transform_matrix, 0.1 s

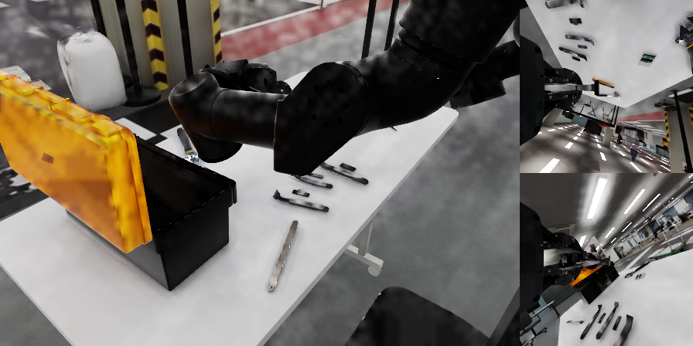R 323 -62 211, 67 74 -2, -42 35 -84, 33. L 410 4 186, 8 -86 -50, 32 -45 83, 13. Camera -36 663 544, 51 -65 -57, -79 -62 0
right matrix: 0.618 -0.416 0.668 0.323 -0.572 0.345 0.744 -0.062 -0.540 -0.841 -0.024 0.211; gripper: 0.033
left matrix: 0.944 0.320 0.081 0.410 0.226 -0.449 -0.865 0.004 -0.241 0.834 -0.496 0.186; gripper: 0.013

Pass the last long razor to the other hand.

right matrix: 0.645 -0.419 0.639 0.326 -0.516 0.378 0.769 -0.057 -0.564 -0.826 0.028 0.207; gripper: 0.034
left matrix: 0.898 0.427 0.104 0.412 0.282 -0.377 -0.882 -0.001 -0.338 0.822 -0.459 0.190; gripper: 0.000
